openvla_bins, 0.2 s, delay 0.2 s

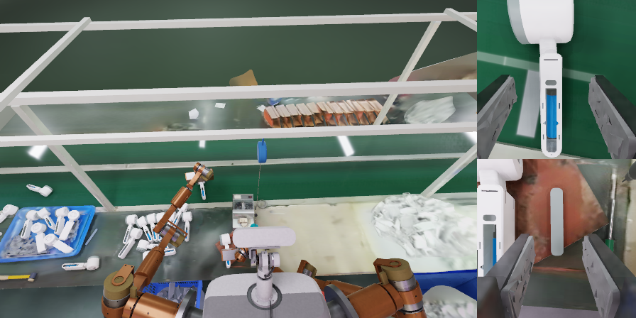R -1 458 1149, -3 30 95, 99 -9 6, 25. L -233 141 1450, -7 36 93, 98 -17 14, 38. Camera 1297, -1 -65 -76

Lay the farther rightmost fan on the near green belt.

128 128 128 128 128 128 76 127 128 127 129 128 130 114
